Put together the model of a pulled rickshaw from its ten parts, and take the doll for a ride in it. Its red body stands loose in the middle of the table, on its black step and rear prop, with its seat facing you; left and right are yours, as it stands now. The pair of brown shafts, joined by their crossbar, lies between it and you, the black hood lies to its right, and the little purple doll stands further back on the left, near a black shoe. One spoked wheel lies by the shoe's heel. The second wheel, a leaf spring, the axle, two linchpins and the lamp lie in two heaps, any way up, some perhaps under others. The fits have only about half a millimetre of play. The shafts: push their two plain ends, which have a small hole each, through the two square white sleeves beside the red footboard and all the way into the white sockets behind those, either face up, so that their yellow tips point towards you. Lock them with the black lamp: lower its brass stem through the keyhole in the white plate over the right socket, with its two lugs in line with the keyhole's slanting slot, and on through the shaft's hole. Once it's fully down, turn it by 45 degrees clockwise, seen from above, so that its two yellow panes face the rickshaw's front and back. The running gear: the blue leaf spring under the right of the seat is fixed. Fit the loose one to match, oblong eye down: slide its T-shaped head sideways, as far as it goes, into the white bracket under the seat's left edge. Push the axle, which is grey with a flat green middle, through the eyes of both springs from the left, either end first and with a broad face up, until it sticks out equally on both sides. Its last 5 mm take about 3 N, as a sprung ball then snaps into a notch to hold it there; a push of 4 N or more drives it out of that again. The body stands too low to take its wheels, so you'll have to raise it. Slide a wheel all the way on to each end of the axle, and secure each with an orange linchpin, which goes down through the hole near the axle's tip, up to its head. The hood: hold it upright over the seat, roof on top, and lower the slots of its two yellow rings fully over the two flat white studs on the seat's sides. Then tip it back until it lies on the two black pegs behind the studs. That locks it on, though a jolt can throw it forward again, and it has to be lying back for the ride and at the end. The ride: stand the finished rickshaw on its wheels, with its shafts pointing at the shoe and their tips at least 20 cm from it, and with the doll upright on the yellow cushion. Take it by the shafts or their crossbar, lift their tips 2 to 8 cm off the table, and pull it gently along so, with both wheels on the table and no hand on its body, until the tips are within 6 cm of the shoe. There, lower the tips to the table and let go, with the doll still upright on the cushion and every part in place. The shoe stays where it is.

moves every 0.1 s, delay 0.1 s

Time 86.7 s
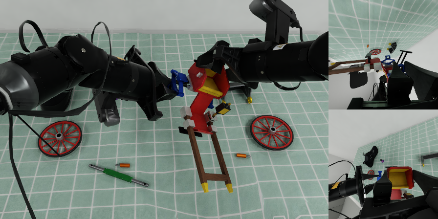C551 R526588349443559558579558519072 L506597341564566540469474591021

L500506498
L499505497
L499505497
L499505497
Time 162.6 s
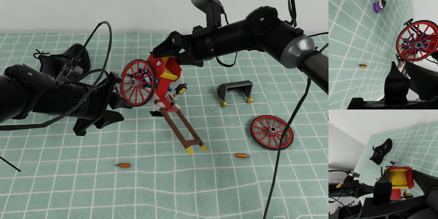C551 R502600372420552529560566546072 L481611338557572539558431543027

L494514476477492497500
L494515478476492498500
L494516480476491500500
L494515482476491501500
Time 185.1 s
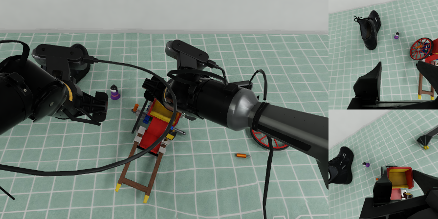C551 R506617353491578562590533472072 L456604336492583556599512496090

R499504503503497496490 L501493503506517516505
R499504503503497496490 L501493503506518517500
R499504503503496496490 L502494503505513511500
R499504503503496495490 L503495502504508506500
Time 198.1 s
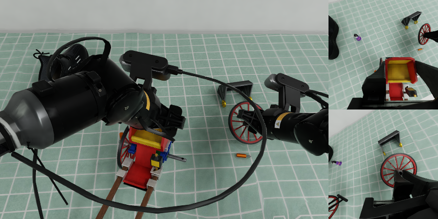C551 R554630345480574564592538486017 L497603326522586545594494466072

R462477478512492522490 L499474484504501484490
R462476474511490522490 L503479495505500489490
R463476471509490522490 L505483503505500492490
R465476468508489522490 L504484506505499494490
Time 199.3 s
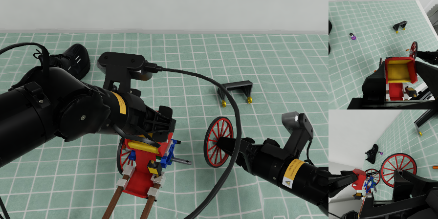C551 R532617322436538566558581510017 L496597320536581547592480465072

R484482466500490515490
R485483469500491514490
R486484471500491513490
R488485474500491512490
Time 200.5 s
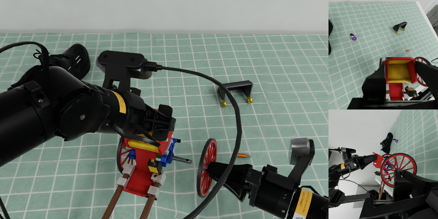C551 R523610304417519552531594515017 L496596321536580548592480465072

R490495502502499502490
R493495501502499503490
R495495501502499502490
R495495500502498502490
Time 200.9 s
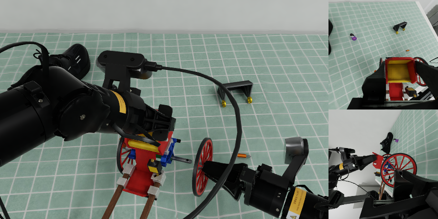C551 R521610305417519552531594515017 L496596321536580548592480465072

R496494500502499502490
R496494500502499502490
R496495499
R498497500
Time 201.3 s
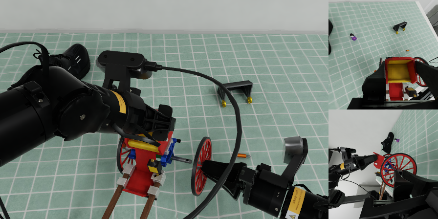C551 R520609305416518552530594516017 L496596321536580548592480465072

hold
hold
hold
hold
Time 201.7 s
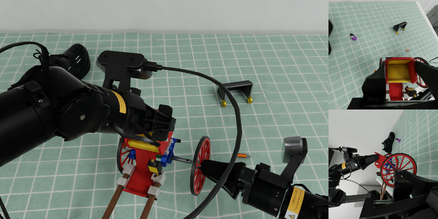C551 R520609305416517552529594517017 L496596321536580548592480465072

R498500501
R496499503
R497499502
R498500501
R500502500
R500503500
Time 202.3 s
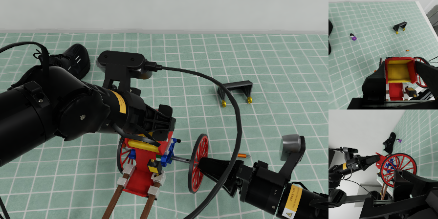C551 R519608306416516552528594517017 L496596321536580548592480465072

R500503500
R500502500
hold
hold
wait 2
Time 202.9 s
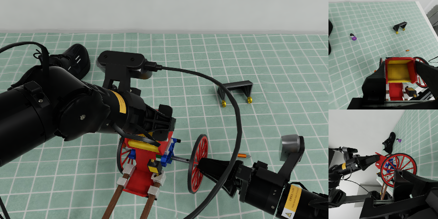C551 R519608306416516552529594517017 L496596321536580548592480465072

hold
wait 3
R498500501
R497500501
R496501502
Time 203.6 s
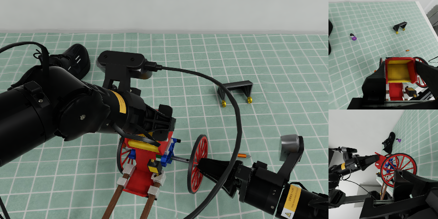C551 R519608306416517552529594517017 L496596321536580548592480465072

R495502502
R496502502
R498501501
hold
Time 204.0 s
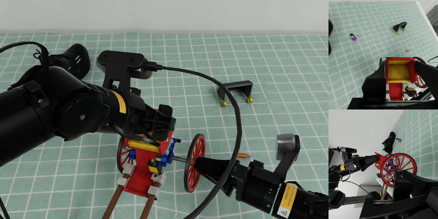C551 R517609306416517552529594516017 L496596321536580548592480465072

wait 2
R497502502500499499490
R495502503499498499490
R492502504
R490502503
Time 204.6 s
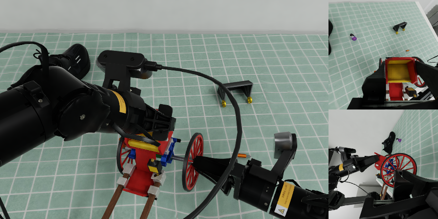C551 R516609307416517551529594516017 L496596321536580548592480465072

R490502503
R490503503
R493502502
R494502502
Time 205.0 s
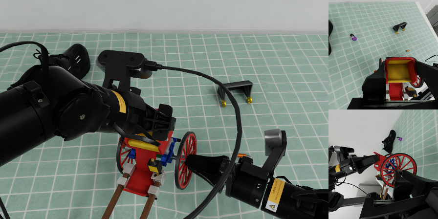C551 R513610308415518550529594516017 L496596321536580548592480465072

R494502502
R494502502
R493502502
R493502502
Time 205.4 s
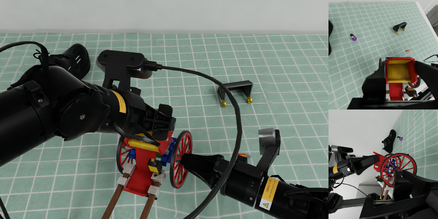C551 R511610309415518550529594516017 L496596321536580548592480465072

R494502502
R496501501
R498501500
hold
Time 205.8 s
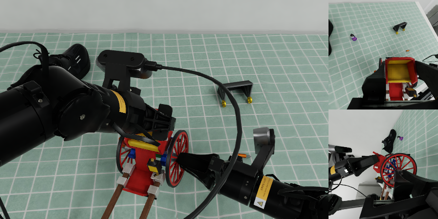C551 R510610309415518550529594516017 L496596321535580548592481465072

hold
R500500500500500500514
R501500499
R501500499500500500507
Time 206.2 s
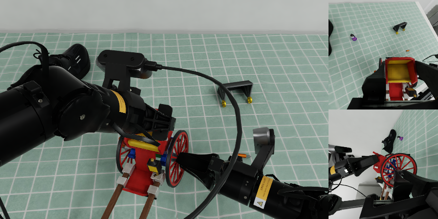C551 R509610309415518550529594516024 L496596321535580548592481465072

hold
hold
hold
hold
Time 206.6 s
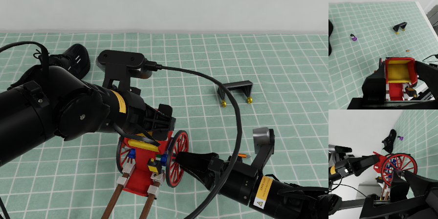C551 R509610309415518550529594516027 L496596321535580548592481465072

hold
R513499493
R525497486500500499500
R530501484504500493500
R529505486508500487500
R525512490510500481500 L501501499
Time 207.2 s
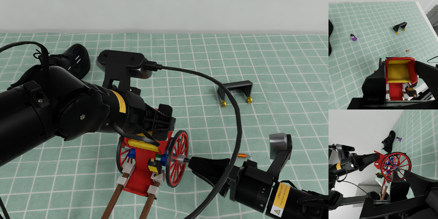C551 R516610306416519551532593518027 L496596321535580548592481465072

R523516492511501479500 L501503498501501500490
R522518495511500478500 L500502499
R522519496511500477500 L500501500
R521518500510500477500 L500497502
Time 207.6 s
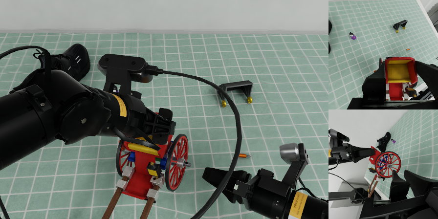C551 R523613303421530554551581530027 L496597320535581547592481465072

R520518503509500477500 L501496502
R517517508508500477495 L501496502
R516516511508499477495 L501496502
R513512517507499477500 L501497502
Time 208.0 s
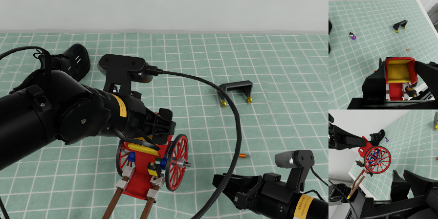C551 R529619304430544556569561538023 L496597320535581548591481464072

R511510521507499477500 L500498501
R510510525506498477500
R511512527505498476500
R511513526503497476500
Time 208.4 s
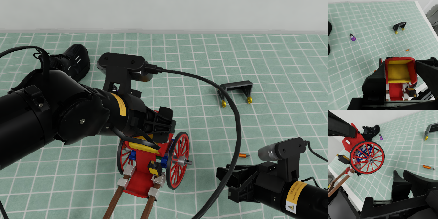C551 R532622310441555559581539544022 L496596320536580548591480464072

R511513525503496475500
R512513524501495475500
R513512522501494475500
R514512521499493476500
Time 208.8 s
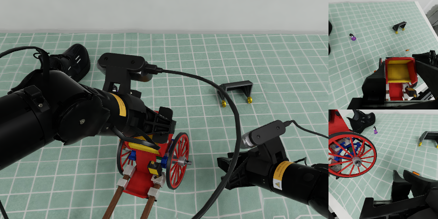C551 R534625317452565558585519549022 L496596320536580548591480464072

R515511520498492476500
R515511518496491476500
R515511515494490478500
R514510513493490479500
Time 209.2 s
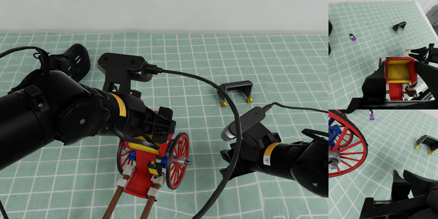C551 R538628324467578554581494558022 L496597320536580548591481464072

R515509512493489479500
R515508510492488480500
R515508508491487481500
R515507506490486482500
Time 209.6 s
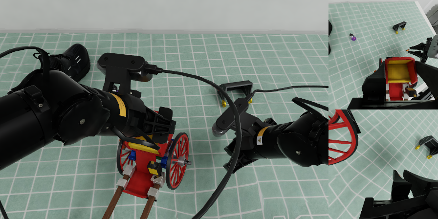C551 R542630328479587544569482570022 L496597320536580548591481464072

R514507505489486483500
R513505503488486485500
R513504502488485486500
R512503500487485488500
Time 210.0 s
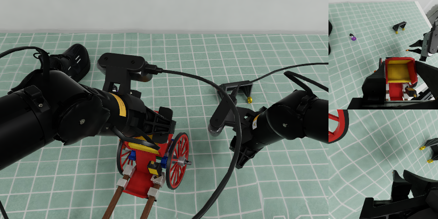C551 R545631331488594531552479583022 L496597320536580548591481464072

R512502499486484489500
R511501498485484490500
R511500497485483491500
R511499495485483493500
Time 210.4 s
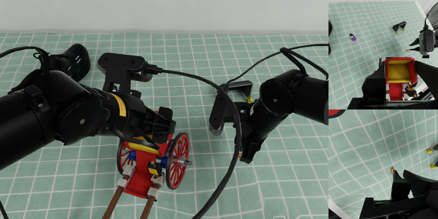C551 R547632331494598518535485592022 L496597320536580548591481464072

R511498494485483494500
R508499494488489496500
R506500496493495497500
R504501497496499499500
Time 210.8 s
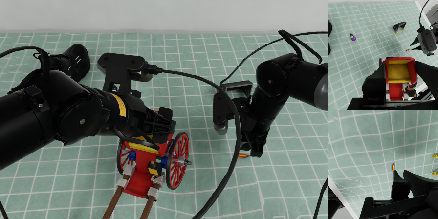C551 R549631331498600504515497599022 L496597320536580548591481464072

R504501498
R504501499
R504501499
R503501499
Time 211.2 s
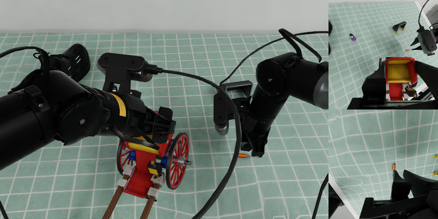C551 R550631330498600502514498599022 L496597320536580548591481464072

hold
hold
hold
hold
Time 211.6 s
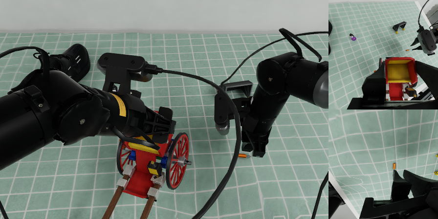C551 R550631330499600501514499599022 L496597320536580548591481464072

R499511500500500499500
R499520500500499499500
R498521500
R498522500501498500500
R497519500
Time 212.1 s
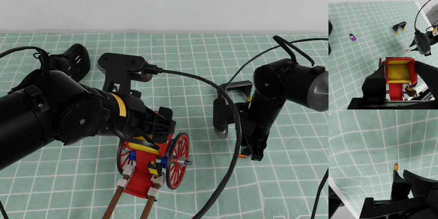C551 R551636330500600499514501599022 L496597320536580548591481464072

R497517500501497500500
R497515500
R498513500
R498512499
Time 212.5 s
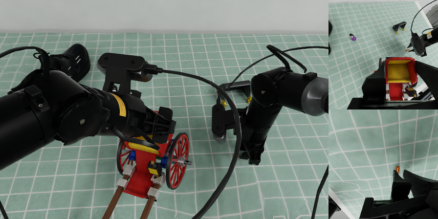C551 R551640330500600499514501599022 L496597320536580548591481464072

R498512499
R497512499
R497510500
R497507499
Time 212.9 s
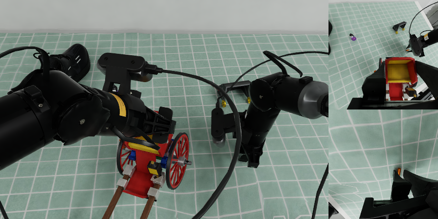C551 R551643330500600499514501599022 L496597320536580548591481464072

R497504499
R497503499
R497503499
R498503499
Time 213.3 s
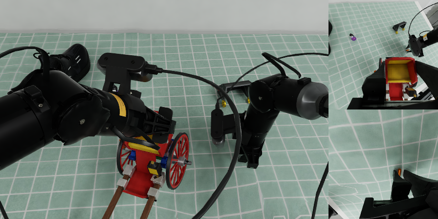C551 R551644330500600499514501599022 L496597320536580548591481464072

R498503499
R499502499
R499502498
R500502498
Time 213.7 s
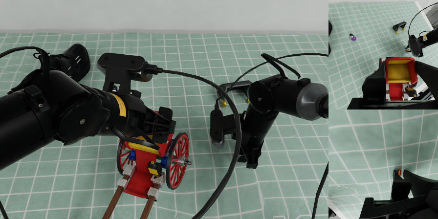C551 R550644330499600500513500599022 L496597320536580548591481464072

R500502498
R500502498
R500502499
R500502499
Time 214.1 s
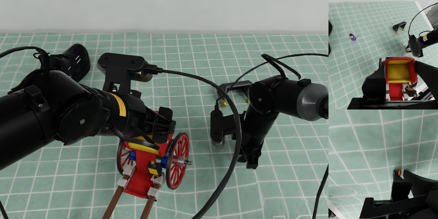C551 R550644330499600500513500599022 L496597320536580548591481464072

hold
R500501499
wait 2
R500501499500500500478
R500501499500500500478
R501501499499501500491
R501501500499501500492
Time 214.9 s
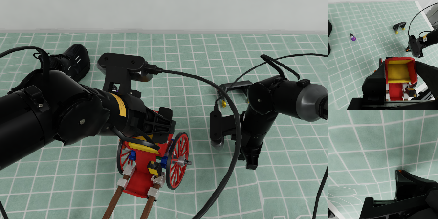C551 R550644330499600501512500599009 L496597320536580548591481464072

R501501500500501500492
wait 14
R502488501501502500492
R504474501503503499492
R507472504509506500492
R510472509516510501492
R511475513521512502492
R510476516524512504492
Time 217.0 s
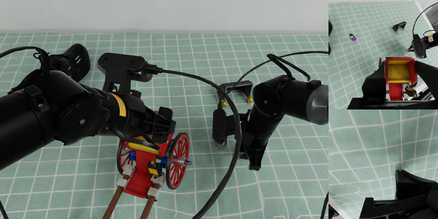C551 R552640329500600507517493598008 L496597320536580548591481464072

R507474515525512507492
R505472514525511509492
R501470513525510511492
R498469512524508513492
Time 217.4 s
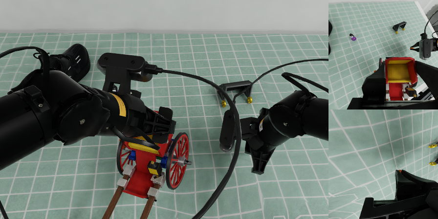C551 R554637330498596527527474593008 L496597320536580548591481464072

R494468510523507515492
R490467509523505517492
R486466508521504519492
R482465507520502521492
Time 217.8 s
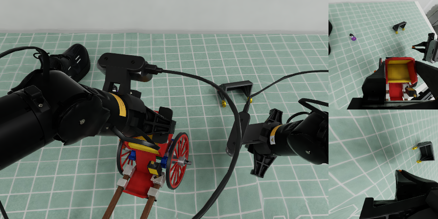C551 R552631331487586549538458582008 L496597320536580548591481464072

R478464505518501522492
R475463504516500523492
R472461502514498524492
R471461500513496525492
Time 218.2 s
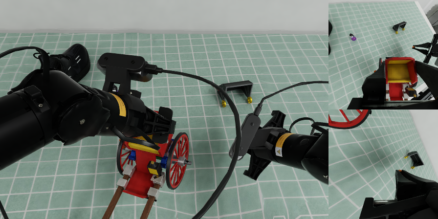C551 R546625330471573562548455576008 L496597320536580548591481464072

R469460498510495526492
R467460495508493526492
R465461493506492525492
R466461492505491525492
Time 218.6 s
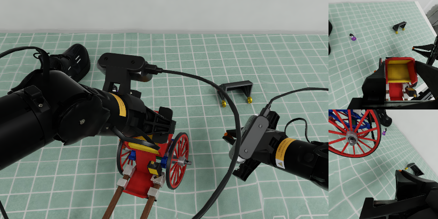C551 R535618328450558564554462575008 L496597320536580548591481464072

R466461490503491525492
R466462487501489524492
R468464484499488523492
R469466481498488522492
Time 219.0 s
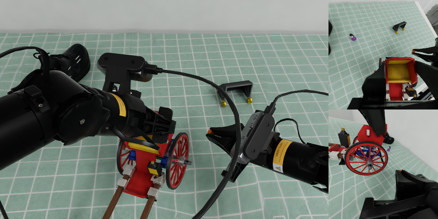C551 R524610324431543558553475581008 L496597320536580548591481464072

R472468478496487521492
R475471478495487519492
R483477484497491514492
R487480485497492511492
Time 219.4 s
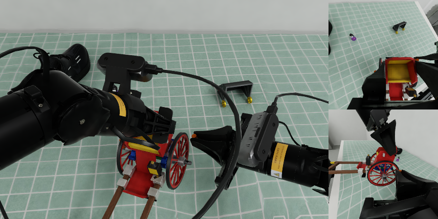C551 R515603316416530545545491589008 L496597320536580548591481464072

R490483486497493510492
R490484487496492509492
R492485489497493508492
R494486493499495506492
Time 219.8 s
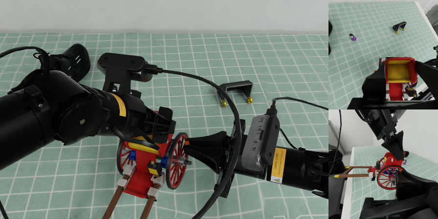C551 R512601312411525538539498592008 L496597320536580548591481464072

R498490498501498505492
R500495501501500504492
R501498502501500503492
R502497503502501503492
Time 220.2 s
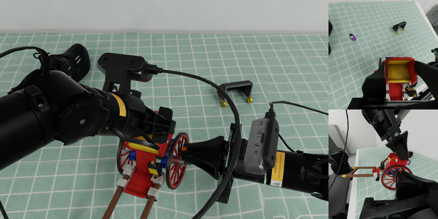C551 R510601309408523533534503594008 L496597320536580548591481464072

R502497504502501503492
R502495505502501503492
R502492505503501503492
R501489505503501503492
